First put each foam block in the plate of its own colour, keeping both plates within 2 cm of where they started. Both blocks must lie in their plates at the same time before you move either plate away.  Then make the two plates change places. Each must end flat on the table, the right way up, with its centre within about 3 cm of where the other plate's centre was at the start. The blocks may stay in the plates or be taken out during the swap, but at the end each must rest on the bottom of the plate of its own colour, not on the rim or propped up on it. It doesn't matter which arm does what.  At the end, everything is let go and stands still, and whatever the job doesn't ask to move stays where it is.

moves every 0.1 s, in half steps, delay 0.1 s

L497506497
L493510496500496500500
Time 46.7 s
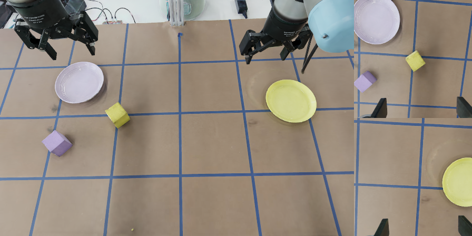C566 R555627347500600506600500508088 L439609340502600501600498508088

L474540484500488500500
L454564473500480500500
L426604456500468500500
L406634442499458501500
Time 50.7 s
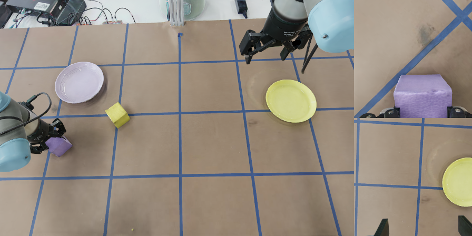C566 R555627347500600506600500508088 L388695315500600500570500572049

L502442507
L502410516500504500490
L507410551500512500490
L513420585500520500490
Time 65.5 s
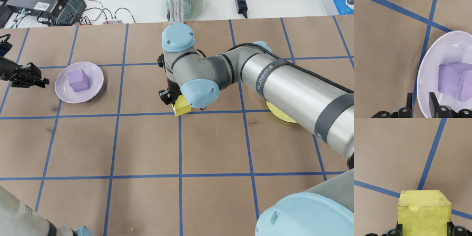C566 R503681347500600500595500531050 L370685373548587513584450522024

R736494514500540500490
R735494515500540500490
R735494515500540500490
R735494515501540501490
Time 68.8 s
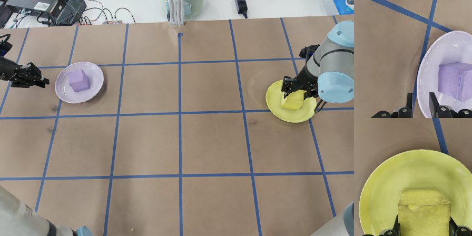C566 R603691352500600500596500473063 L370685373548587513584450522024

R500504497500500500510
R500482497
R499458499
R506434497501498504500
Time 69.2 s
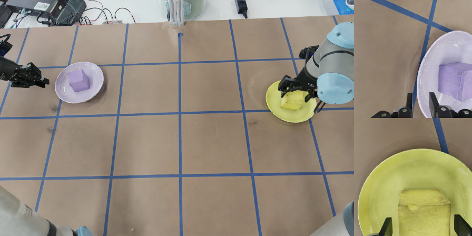C566 R603691352500600500596500473080 L370685373548587513584450522024

R513412498502498507500
R546430489508498524460
R577452480512500542460
R614484471518500562460
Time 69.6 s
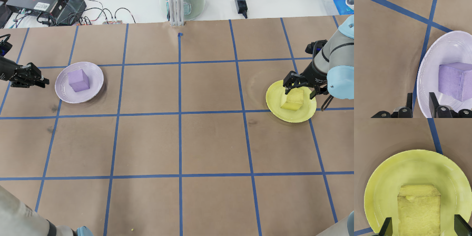C566 R605683351496600501596504474080 L370685373548587513584450522024

R644506463523500577490
R639516462521500576460
R629520466521500570472
R594514477517502549484
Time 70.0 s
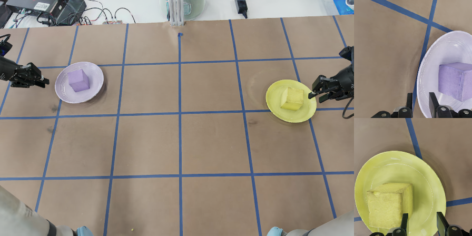C566 R620683347468595507591533475040 L370685373548587513584450522024

R563508486512502534484
R537502494507502518495
R520500497504500510500
R510498498
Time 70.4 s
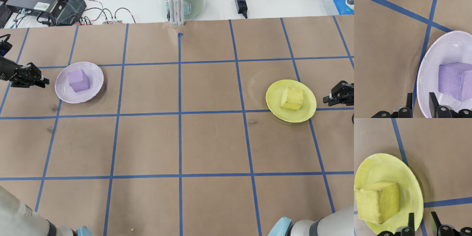C566 R629685345453587513584549477024 L370685373548587513584450522024

R506498500
hold
hold
hold
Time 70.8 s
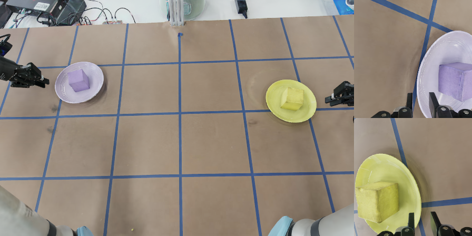C566 R630685345451586513583551478024 L370685373548587513584450522024

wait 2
R496506501 L501506501
R492512503 L504512501
R483532506 L511532503
R473550508 L518552504
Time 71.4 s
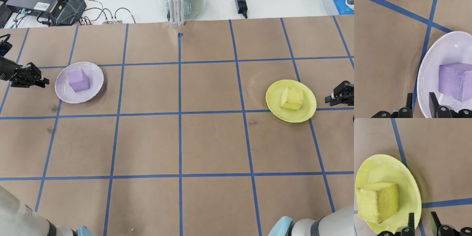C566 R630685345451586513584550478024 L370685374548587513584450522024

R466560509 L527562507
R463566509 L531566508
R468556508 L530558507
R473546505 L526546505
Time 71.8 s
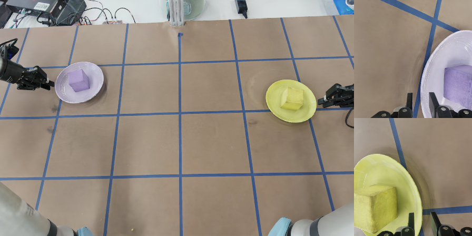C566 R626691346452587513584550478024 L372691374548587513584450522024

R482532502500500500476 L517532503500498500476
R487520502500500500476 L513520501500498500476
R492512500500502500476 L508512500500500500476
R496506499 L506508500
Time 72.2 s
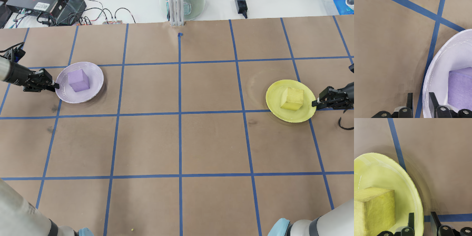C566 R624696347452587513584550478018 L374695375548587513584450522016

R496504499500502500489 L504506499499500499491
R497504497 L504506499499500499495
R497498497500500503500 L504500499499500499495
R497492497500500506500 L504494499499500499495
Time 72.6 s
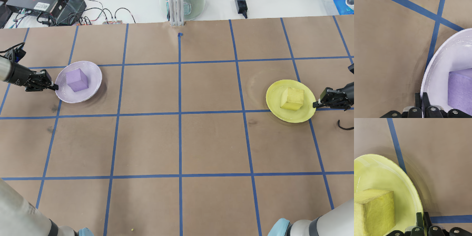C566 R624696347452587514584550477005 L374695375548587513584450522005

R497466497502500516496 L504470499500500497495
R497442497505500524496 L504446499500500494495
R499418501506500525496 L504422499
R499404501506500523496 L503406500
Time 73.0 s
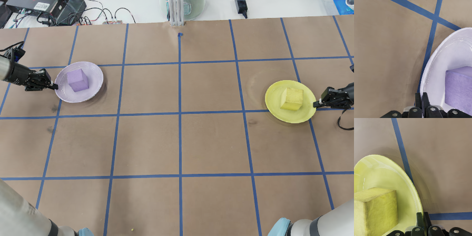C566 R623693347447584514581554478004 L375693375549586513583449522004

R501416501505500515497 L500418500
R501434501504500510497 L500434500
R501456501 L500458500
R501474501 L500474500
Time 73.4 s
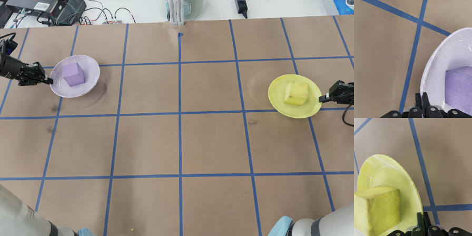C566 R623684347441579515576561479003 L375684375550586513583448522004

R500484500 L500486500
R500490500 L500492500
R500494500 L500494500
L500496500
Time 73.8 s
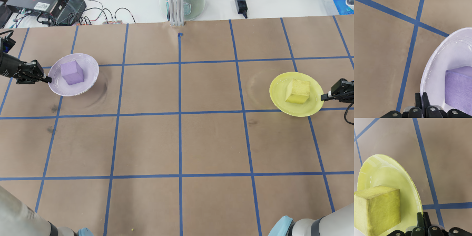C566 R623681347440579516576562479003 L375682375550586513583448522004

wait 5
R497502500 L499502496
R492504500 L498502490
R469502503 L496502460
R445502505 L494502434
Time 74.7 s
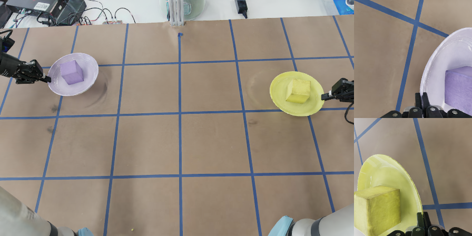C566 R623681347441579516576562479003 L375681374550585513583448522004

R403500512 L490502396
R369498518 L488502366
R334498523 L487502343
R308498526 L487502329
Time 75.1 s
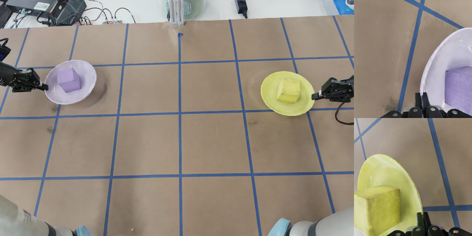C566 R613681348441579516576562479003 L374681364550585513583448522004

R293498528 L485502322
R283498527 L487502318
R278498528 L487502318
R276498528 L487502318
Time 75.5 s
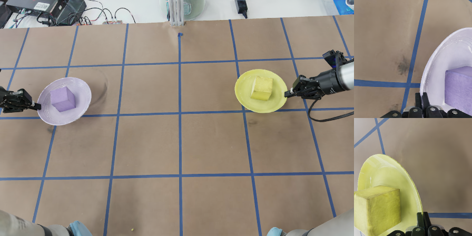C566 R589681352441579516576562479003 L372681343550585513583448522004

R276498528 L490504338
R274498527 L492504356
R274500527 L494504394
R274500527 L496502427
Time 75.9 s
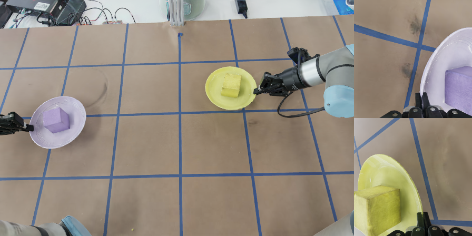C566 R563681356441579516576561479003 L370681323550586514583448522004

R274500527 L498502456
R274500530 L501502476
R276500528 L501502487
R274500530 L501502493
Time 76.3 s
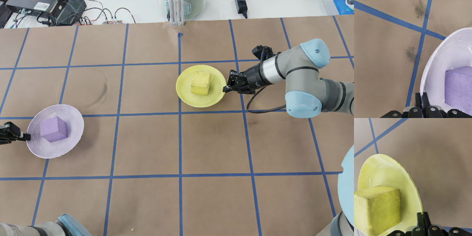C566 R536681359441579516576562479003 L370681317550586514583448522004

R274500530 L501502496
R274500530
R274500530
R276500528
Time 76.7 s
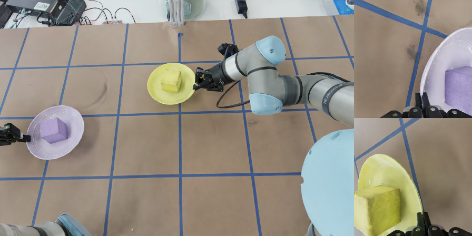C566 R509681363441579516576562479003 L370681316550586513583448522004

R274500527
R274500527
R273500528
R273500528
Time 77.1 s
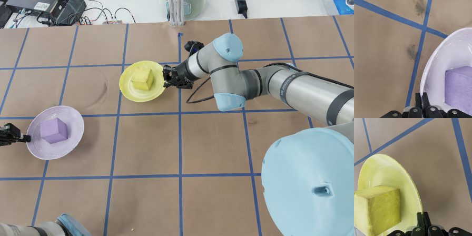C566 R482681366441579516576562479003 L370681316550586513583448522004

R273502528
R273502528
R276506528
R277508527
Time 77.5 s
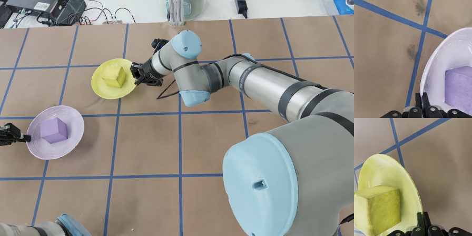C566 R455681370440579516576562479003 L370681316550586513583448522004

R290524525
R304538522
R339556517
R372568512
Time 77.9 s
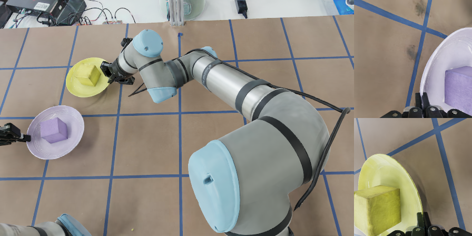C566 R430683373440579516576562479003 L370681316550586513583448522004

R414570509498500493498
R445570505496500487498
R470560502494500480498
R486550500492500473498
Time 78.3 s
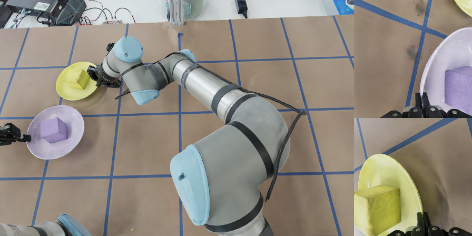C566 R418691375442580516577560479003 L370681316550586513583448522004

R494536500492500476524
R499526499494500480523
R500518497496500487523
R500512497498500493523
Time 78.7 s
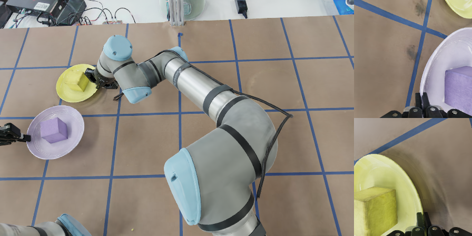C566 R417695375450585514582552477010 L370681316550586513583448522004

R499506499499500496511
R499504499
R499504499
hold
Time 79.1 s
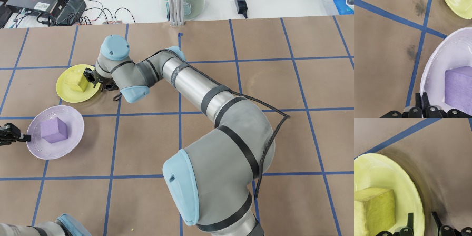C566 R417696375452587513584550477026 L370681316550586513583448522004

hold
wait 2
R506492500
R510484498
R524460495
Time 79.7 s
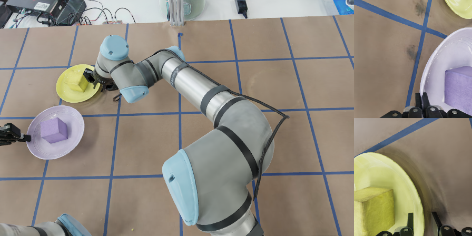C566 R417697375452587513584549477026 L370681316550586513583448522004

R537434494
R556426488
R572430480
R608438468500500497540 L503500500
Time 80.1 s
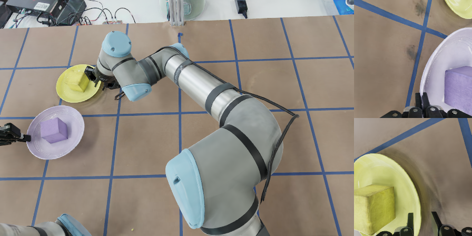C566 R420692374452587513584549477026 L370681316550586513583448522004

R639446459500500497540 L507500501
R673450450500500494540 L531500499
R697452442498500493540 L554500502
R711452437498500493540 L596500504
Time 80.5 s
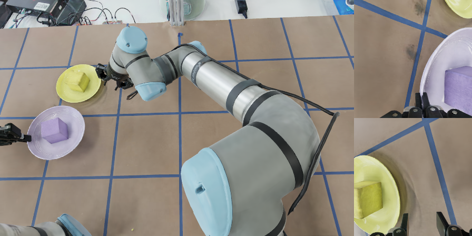C566 R436685369454588512585548477047 L371681316550586513583448522004

R719452434498500493534 L632500505
R724454432498500493522 L667500511
R725454431498500493522 L691500515
R725454431498500493511 L707500521
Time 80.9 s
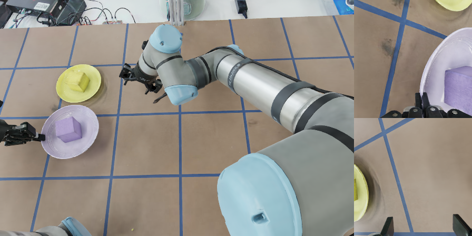C566 R461680362457589512586545476082 L385681317550586513583448522004

R725454431498500490500 L717500526
R725456431498500490500 L721500530
R725456431498500490500 L723498531
R725456431497500492500 L724498532
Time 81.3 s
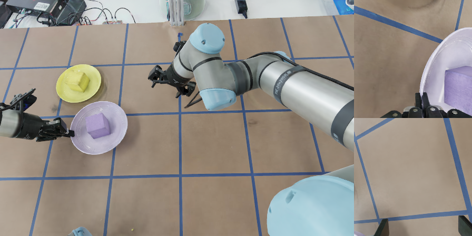C566 R488675354460591511588542476088 L410681320550586513583448522004

R726456429497500492500 L725498531
R725456428497500492500 L727500532
R724458429498500493500 L727500532
R724458429498500493500 L727500532
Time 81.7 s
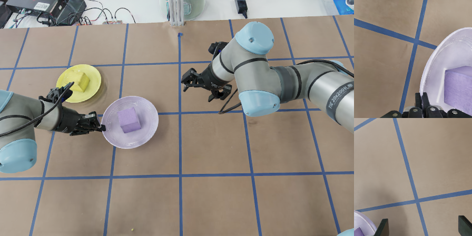C566 R516670346463592510589538476088 L436681324550586513583449522004

R724458429498500493500 L727498535
R724458429498500490500 L726500534
R722458428498500490500 L726500534
R723458426498500490500 L726500534
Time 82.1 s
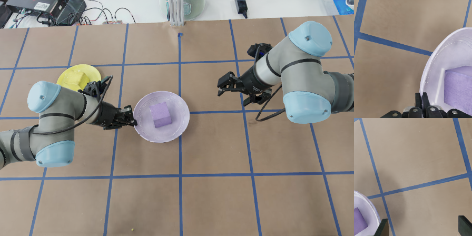C566 R543665338466594509590535476088 L463681328550586513583448522004

R723458426497500492500 L728500534
R723458426497500492500 L728500534
R723456426497500492500 L728500534
R722456428497500492500 L727500532
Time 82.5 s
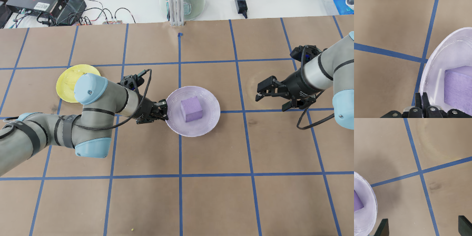C566 R570660330470595508592531475088 L490681332550586513583448522004

R722458428497500492500 L727500532
R702460434498500493500 L727502532
R684462441498500493500 L727502532
R639470456 L727502532
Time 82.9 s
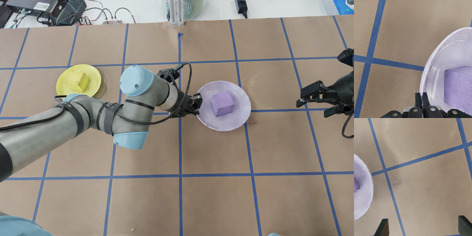C566 R596655322473596507593528475088 L516681337550586513583448522004

R600478468 L727502532
R560486480 L727502532
R534490488 L727502532
R518494493 L720514531
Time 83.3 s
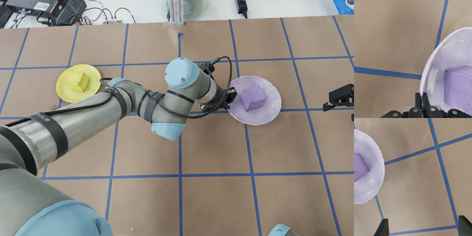C566 R609653318474596506593526475088 L543681341550586513583448522004

R508496497 L714524531
R504496499 L687544525
R503496500 L663560521
L619568515
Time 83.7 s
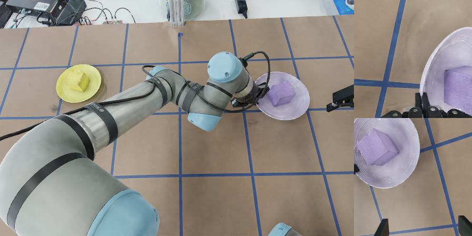C566 R611652317475597506593526475088 L568683345550586513583448522004

L584572508
L551566505
L528558502500500503496
L516544501
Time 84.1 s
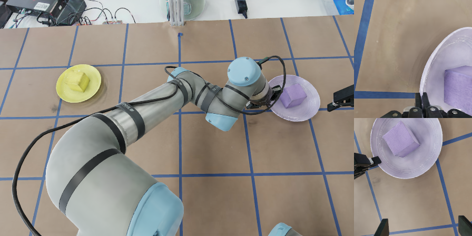C566 R611652317475597506593526475088 L580691347550586513583448522004

L508532500499500504496
L506522500500500503522
L501516499500500503522
L500514497500500503522
